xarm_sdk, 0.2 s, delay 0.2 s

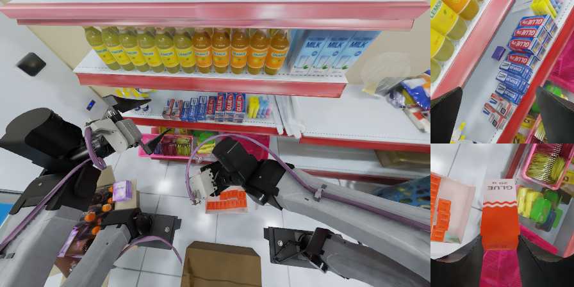R 191 42 485, 9 66 -74, 82 38 44, 36. L 279 196 679, 70 -71 -7, -58 -50 -65, 86. Camera 58 4 976, 45 8 -89, 10 -99 -4
right.set_servo_cartesian([191.0, 42.1, 485.0, 149.7, -30.4, 131.5])
right.set_gripper_position(347)
left.set_servo_cartesian([278.8, 196.1, 679.4, -96.5, -49.4, -130.5])
left.set_gripper_position(843)

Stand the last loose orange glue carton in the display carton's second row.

right.set_servo_cartesian([194.5, 54.6, 426.8, 160.9, -23.1, 119.7])
right.set_gripper_position(283)
left.set_servo_cartesian([279.8, 196.3, 681.5, -96.1, -50.2, -131.2])
left.set_gripper_position(850)
